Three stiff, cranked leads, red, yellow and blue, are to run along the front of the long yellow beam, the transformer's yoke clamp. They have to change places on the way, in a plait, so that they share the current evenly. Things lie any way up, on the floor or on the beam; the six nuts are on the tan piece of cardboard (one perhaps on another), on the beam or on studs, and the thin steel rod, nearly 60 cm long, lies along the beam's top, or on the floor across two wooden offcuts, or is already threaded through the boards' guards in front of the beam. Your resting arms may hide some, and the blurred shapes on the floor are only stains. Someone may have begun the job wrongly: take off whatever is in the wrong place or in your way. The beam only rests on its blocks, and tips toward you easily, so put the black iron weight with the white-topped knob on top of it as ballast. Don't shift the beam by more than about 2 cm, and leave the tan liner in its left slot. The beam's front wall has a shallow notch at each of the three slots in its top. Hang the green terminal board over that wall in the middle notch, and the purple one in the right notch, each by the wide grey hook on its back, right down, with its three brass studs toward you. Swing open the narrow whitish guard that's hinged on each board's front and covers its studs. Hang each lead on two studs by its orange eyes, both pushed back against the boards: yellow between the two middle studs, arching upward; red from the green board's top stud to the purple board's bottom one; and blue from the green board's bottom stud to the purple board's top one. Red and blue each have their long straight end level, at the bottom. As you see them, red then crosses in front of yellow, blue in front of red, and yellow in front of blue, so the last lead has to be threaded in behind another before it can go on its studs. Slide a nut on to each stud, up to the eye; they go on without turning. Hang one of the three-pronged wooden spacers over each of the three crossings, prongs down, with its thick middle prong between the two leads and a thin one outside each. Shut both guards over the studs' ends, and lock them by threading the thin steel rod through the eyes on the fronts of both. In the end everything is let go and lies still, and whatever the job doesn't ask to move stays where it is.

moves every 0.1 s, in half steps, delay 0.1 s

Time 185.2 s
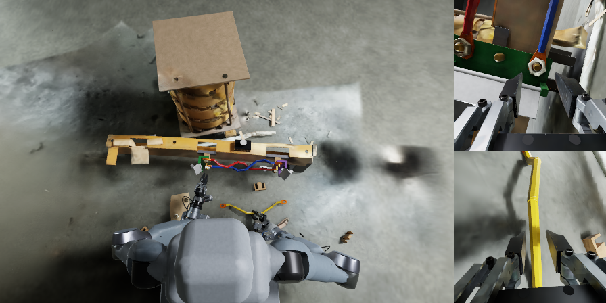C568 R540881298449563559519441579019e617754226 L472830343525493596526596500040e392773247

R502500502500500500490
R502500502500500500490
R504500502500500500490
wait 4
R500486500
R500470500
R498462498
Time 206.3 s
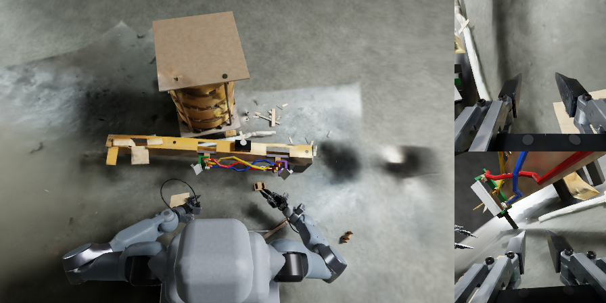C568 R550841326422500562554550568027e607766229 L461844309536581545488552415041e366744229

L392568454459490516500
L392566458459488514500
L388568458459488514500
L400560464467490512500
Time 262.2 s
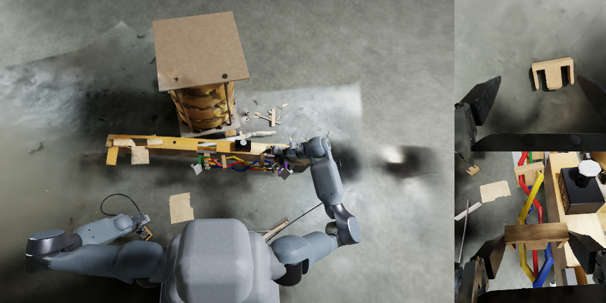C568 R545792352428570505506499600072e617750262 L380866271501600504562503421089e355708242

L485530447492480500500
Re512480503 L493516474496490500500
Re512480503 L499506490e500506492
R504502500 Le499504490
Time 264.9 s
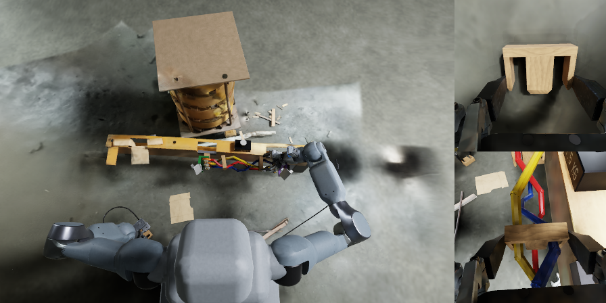C568 R545806352429570505505498600072e622741263 L378884261500600499571499430072e358721250

L502480502
L500476502
L500486502
Re506482508 L502488502
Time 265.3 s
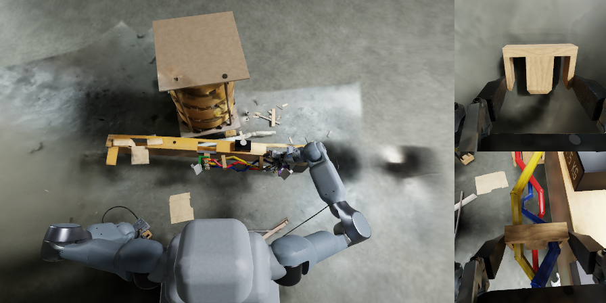C568 R545806352429570505506498600072e622741263 L378881261500600499571499430072e358719249

Re508480508 L500486502
L500484502
L500484504
L502484504
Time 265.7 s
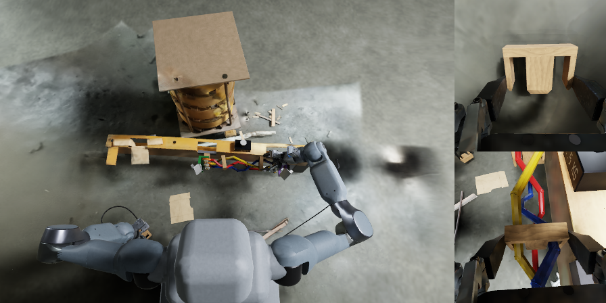C568 R545805352429570505505498600072e623739263 L378879261500600499571499430072e357717248

L500488504
Re504488506 L502494504
Re504488506
hold
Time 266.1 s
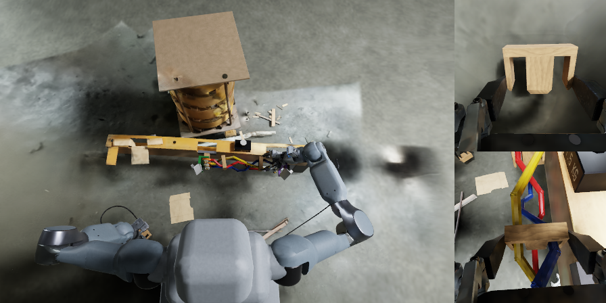C568 R545806352429570505505498600072e623738263 L378877261500600499571499430072e357715246

hold
hold
hold
hold
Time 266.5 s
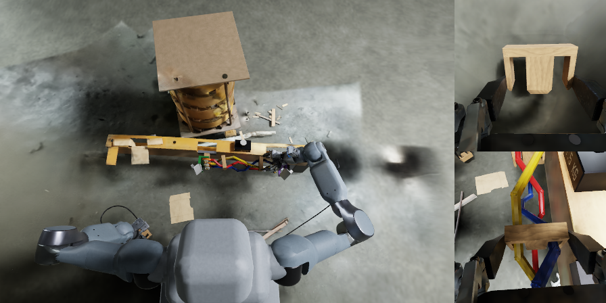C568 R545806352429570505505498600072e623738264 L378877261500600499571499430072e357715246

hold
hold
R500500502500498500514
R500500502500498500508
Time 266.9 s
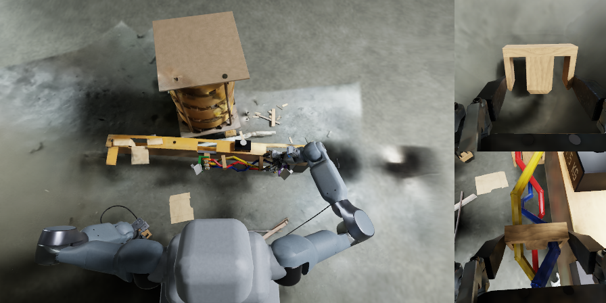C568 R545806352429570505505498600072e624737264 L378877261500600499571499430072e357715246

R500500500500500500505
R498502496
R498502496
hold
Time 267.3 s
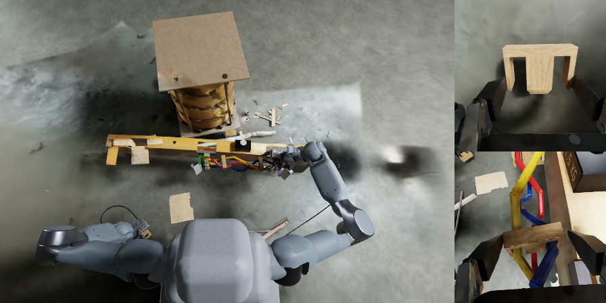C568 R545805352429570505505498600079e623737264 L378877261500600499571499430072e357715246

R508492498
R516484499
R530470500
R536462502e516466495
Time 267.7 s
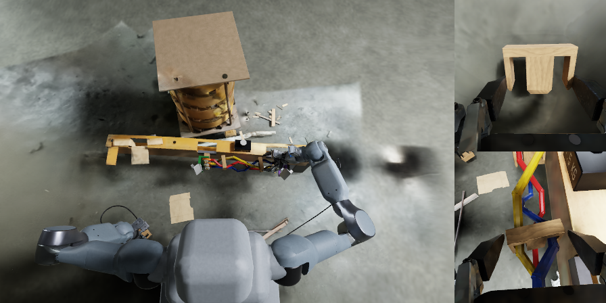C568 R547804352429570504505499600079e624736263 L378877261500600499571499430072e357715246

R530470504e514468497
R518484501
R506494498
R502496500
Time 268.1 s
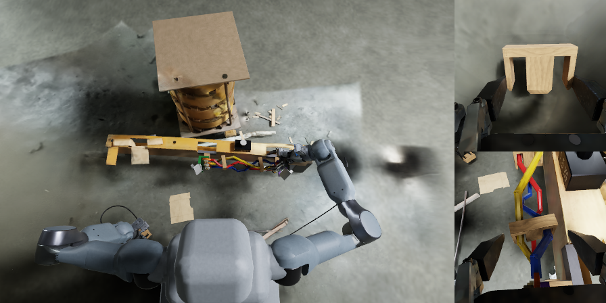C568 R552799352429570505505498600079e627731262 L378877261500600499571499430072e356715246

R485482487502508508500 L521492513504500496490
R470468472501516516500 L543484524509500490490
R455474447499524522461 L574472544515500483490
R440478432496532528461 L591464555517500479490
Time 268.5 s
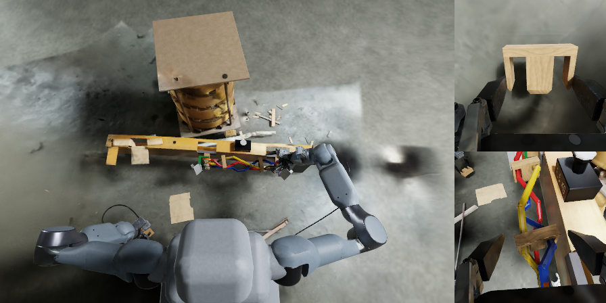C568 R549795350425566510512498599079e629729258 L382876264503600502571499430072e356715246

R431506416490536529472 L607458562519500477490
R423526411486538527491 L610456566521500475490
R411552411481540523500 L613456564522500473490
R403564414477540519500 L609456564521500475490
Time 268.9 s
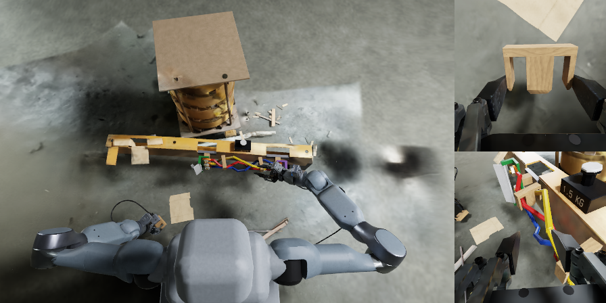C568 R535794339420549535544508590041e634716243 L404867278521596517571497430072e356713244

R394568422477538515500 L609456562521502475490
R390564434477536509500 L615456565522502473490
R397554446480528505500 L613456564522500473490
R406542459482522501500 L613456562522500473490e505532510
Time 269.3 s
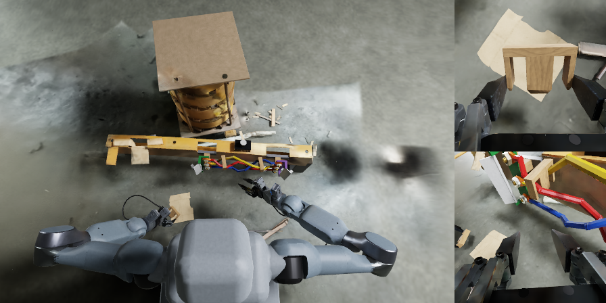C568 R516808327429550550566523571041e632724241 L426857291538587532570496429072e356715246

R431532474488516499500 L611458558520502473490e509538511
R443518481492510500500 L609458558520500473490
R472512490494506500500 L609458560522500473490
R486498495 L609460556522500473490
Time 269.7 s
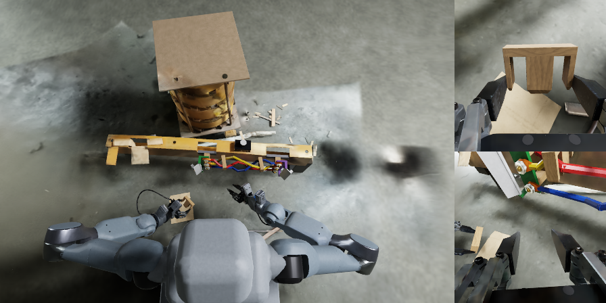C568 R504815322436555553574528561041e627739240 L448848305553572545569494428072e358722250

L607460558519500475490
Re498506492 L607460558519502475490
Re498506492 L607458562521502475490
L603462560519500477490e537568524
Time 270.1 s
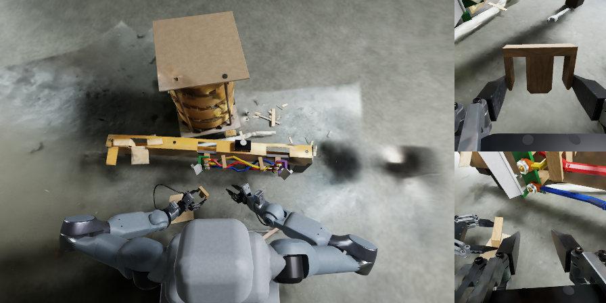C568 R503815322436555553574529560041e627740240 L471839318565553554567492426072e363733257

L591466551517500479490e537564518
L579470547515498481490
L556482533511498487490
L545486525507500490490
